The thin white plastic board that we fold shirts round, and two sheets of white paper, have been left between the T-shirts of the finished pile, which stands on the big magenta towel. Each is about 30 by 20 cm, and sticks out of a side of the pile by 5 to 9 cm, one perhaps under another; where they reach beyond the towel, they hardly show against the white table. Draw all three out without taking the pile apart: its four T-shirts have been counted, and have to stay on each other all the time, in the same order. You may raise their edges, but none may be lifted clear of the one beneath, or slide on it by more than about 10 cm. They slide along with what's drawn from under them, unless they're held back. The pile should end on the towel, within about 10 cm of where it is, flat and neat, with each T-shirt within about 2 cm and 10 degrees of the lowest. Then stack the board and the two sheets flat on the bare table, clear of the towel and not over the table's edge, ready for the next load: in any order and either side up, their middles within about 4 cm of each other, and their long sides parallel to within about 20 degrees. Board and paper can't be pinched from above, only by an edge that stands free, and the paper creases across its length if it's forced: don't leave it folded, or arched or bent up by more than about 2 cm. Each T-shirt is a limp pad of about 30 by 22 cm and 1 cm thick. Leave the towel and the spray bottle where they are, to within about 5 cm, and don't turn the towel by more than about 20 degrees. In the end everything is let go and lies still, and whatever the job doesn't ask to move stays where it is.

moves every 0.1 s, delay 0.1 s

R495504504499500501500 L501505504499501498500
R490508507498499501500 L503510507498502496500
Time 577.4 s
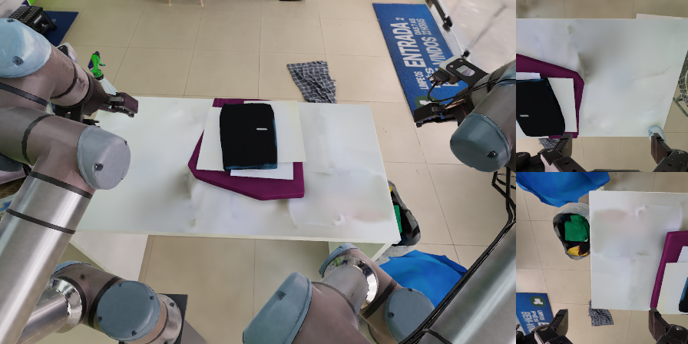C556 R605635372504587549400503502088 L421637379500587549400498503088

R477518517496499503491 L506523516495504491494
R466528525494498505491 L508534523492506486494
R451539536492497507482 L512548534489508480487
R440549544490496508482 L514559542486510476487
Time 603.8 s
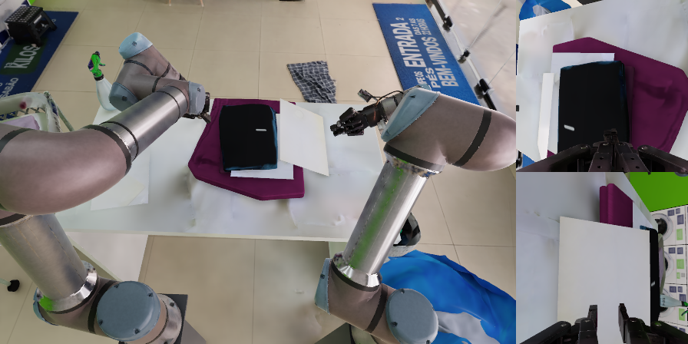C556 R576724441418557499443418501026 L466694427550586504414550493000

R510557503501504492500 L527508509500502496500
R497547501501502495500 L541512514500503494508
R488539500 L552515518500503492508
R480527500 L562517521500504491500
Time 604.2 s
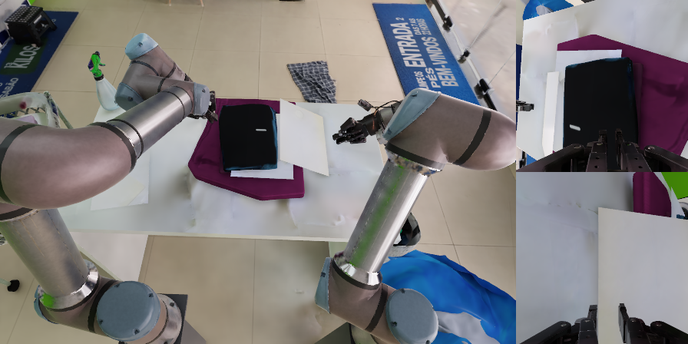C556 R578736441422562503438422503026 L473695429553585503415553495015

R476518499 L568519522500504490500
R473510500 L571520523500504489508
R471506500 L573520524500505489509
R470504499 L573520524500505489514
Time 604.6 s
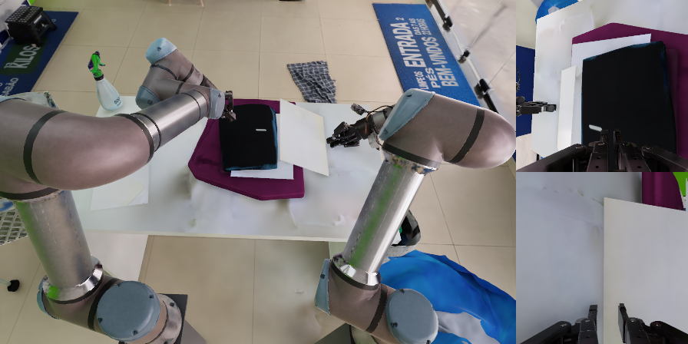C556 R573740442422563504438422502025 L489700435560580502420560497008

R500500500 L500500500500500500514
R500500500 L500500500500500500506
R503499500 L487497496
R503498500 L491498497
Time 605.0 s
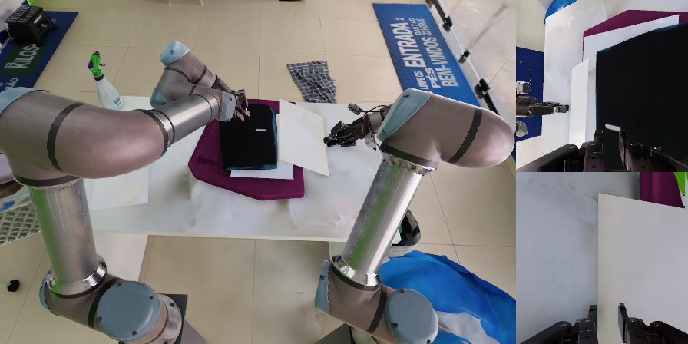C556 R572740442422563503438422502026 L494701437562578501422562498023

R502498501 L497500498
L499501499
hold
hold
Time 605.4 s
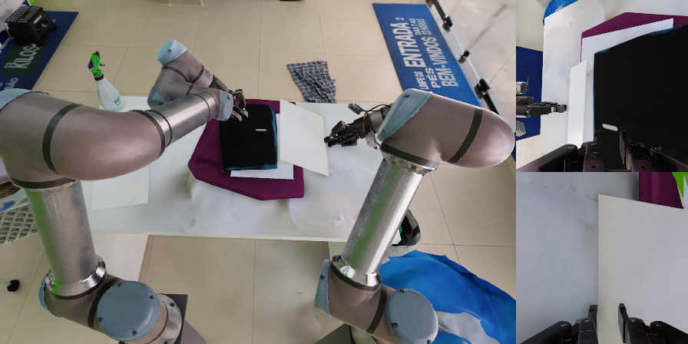C556 R572739442422563503437422502026 L493700436562578501422562498022

hold
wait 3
R501500500501500500474 L503501501
R500500500500500500474 L506501502
R500500500500500500474 L513503504500501498500
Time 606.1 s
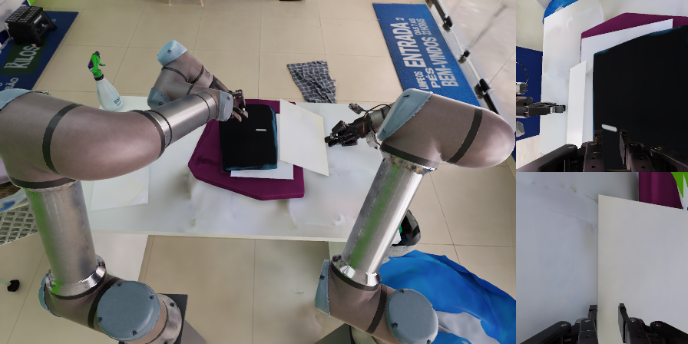C556 R572739442422563503437422502026 L493701436562578501422562498022

L521505506500501497500
R498500500500500500484 L530506510500502495500
R496500499 L537508512500502494500
R492501499 L541509513501503493500
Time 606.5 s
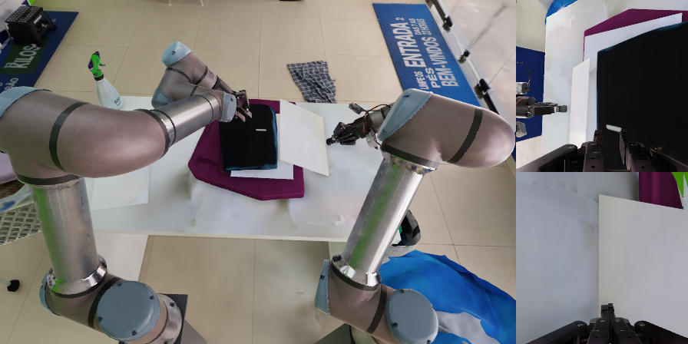C556 R573739442422563503437422502000 L498702438564577500423564499022

R487501499 L544510514501503493500
R482500499 L542509513501503494504
R480500499 L540509513500503494500
R478500499 L532507510500502495500
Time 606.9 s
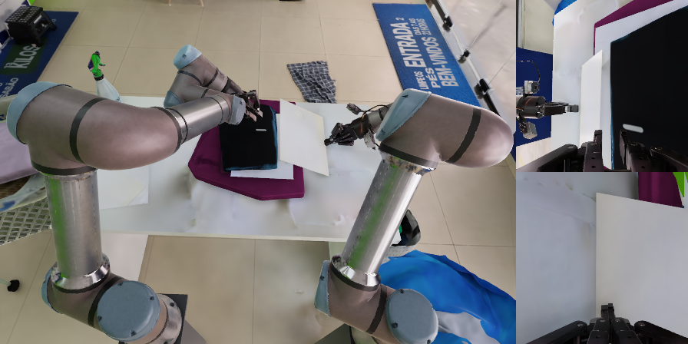C556 R569740442422563503437422502000 L508705441568573499427568501022

R477500499 L526505508500502496500
R477500499 L517503506
R478500499 L511502504
R481501498 L506501502
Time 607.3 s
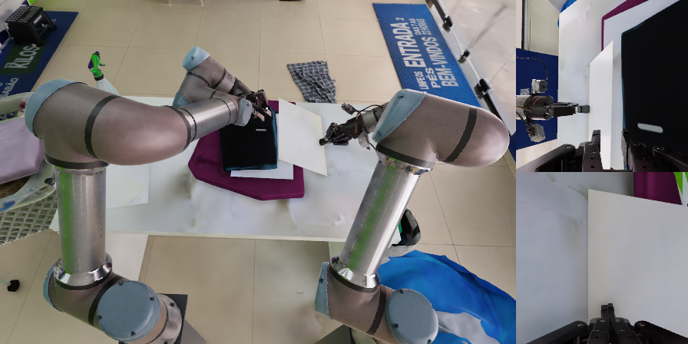C556 R564740442422563503437422502000 L514706442570571498429570502026

R484501498 L504500501
R489501498 L503500501
R493501498 L502500501
R495501498
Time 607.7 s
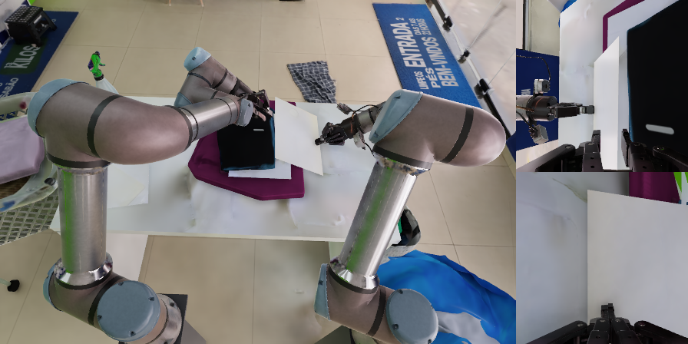C556 R561740442422563503437422502000 L514706443570571498429570502026

R497501498
R498501498
R498501498
R498501498
R498501498
R498501498 L501504500
R498500498 L502508500
R498500498 L505515500500499498500
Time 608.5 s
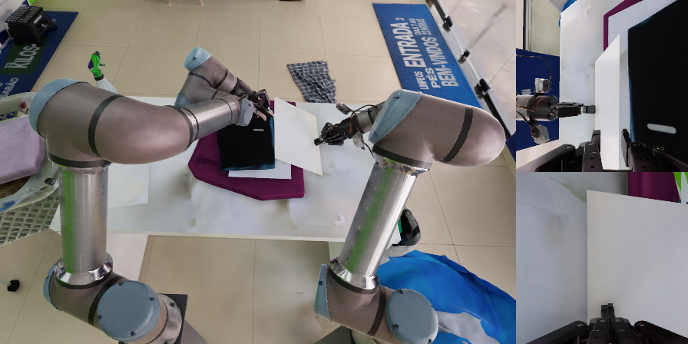C556 R561740442422563503437422502000 L515706443571571498429571502026

R498500498 L508522500
L511526499500499497500
L513527499500499497500
L515524499
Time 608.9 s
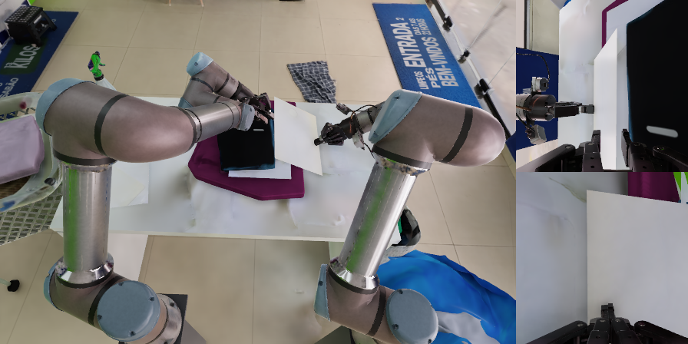C556 R561740442422563503437422502000 L517711443572569499431572502026

L516520499
L517517499
L518514499
L518513499
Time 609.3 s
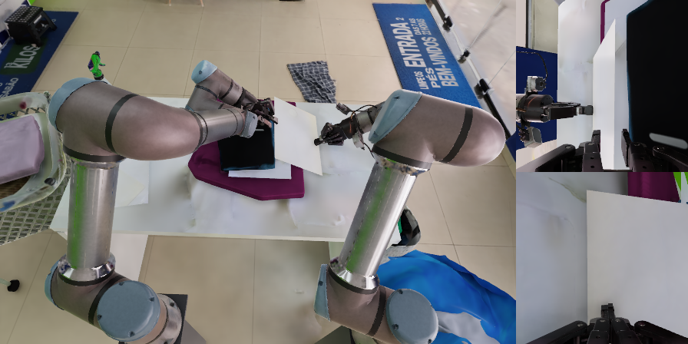C556 R561740442422563503437422502000 L521716443573568499432573501026

L518513500
L515511500
L513509500
R499499499 L509506500500500500475
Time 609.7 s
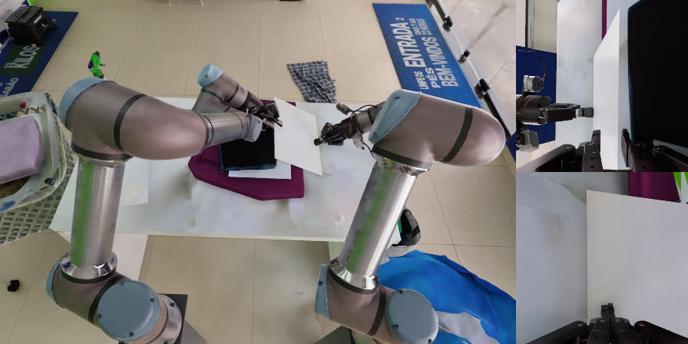C556 R561740442422563503437422502000 L525719443573568499432573501026

L506503500500500500475
R501498499 L504501500500500500475
R502497499 L503500500
R505495499 L504496500500500500488
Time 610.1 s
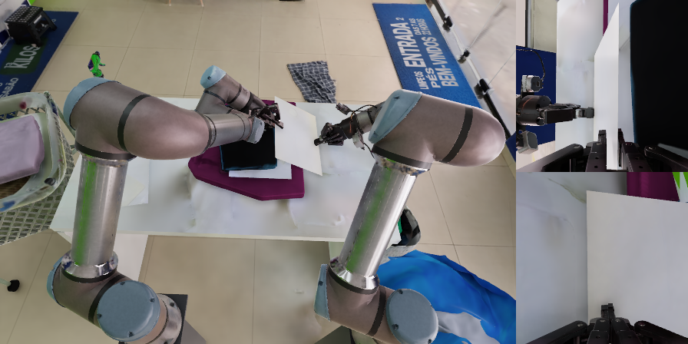C556 R561739442422563503438422502000 L526719443573568499432573501006

R508494500 L505495500500500500495
R514490500 L508491500500500500495
R520487501 L509487500500500501495
R524484500 L510482500
